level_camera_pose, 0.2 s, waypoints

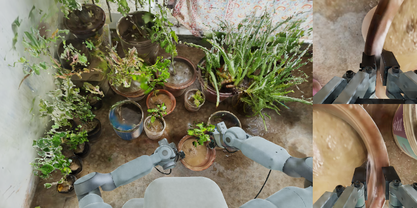R 319 1298 389, -18 97 14, 91 11 40, 17. L 159 1303 318, 39 90 18, 83 -43 36, 6. Camera 1463, 1 89 45, 100 -1 0
R580825347482597514591511540017 L540826329539590518583457536006

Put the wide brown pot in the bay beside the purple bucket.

R569822361479597513588513546000 L535822343540589522579454540000
